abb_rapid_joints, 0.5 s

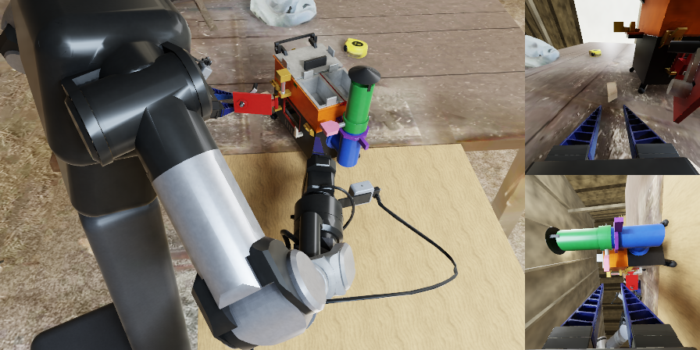R joints -16 -57 54 -92 -18 -44 23, 347 -87 169, 58 82 4, -2 6 -100, 33. L joints 18 36 -28 -93 66 -30 125, 342 289 28, 97 -6 -24, -6 -100 1, 42. Camera -108 -718 895, 32 61 -73, 89 -46 0
T_ROB_R: MoveAbsJ [-15.6,-57.1,54.4,-91.6,-18.3,-44.0,22.8], vmax, fine, tool0;
T_ROB_R: g_MoveTo 33.1;
T_ROB_L: MoveAbsJ [18.1,36.4,-28.3,-92.9,66.5,-29.6,125.1], vmax, fine, tool0;
T_ROB_L: g_MoveTo 41.8;

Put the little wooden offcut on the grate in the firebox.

T_ROB_R: MoveAbsJ [-17.2,-57.9,54.2,-91.0,-18.5,-44.3,24.3], vmax, fine, tool0;
T_ROB_R: g_MoveTo 32.0;
T_ROB_L: g_MoveTo 41.6;
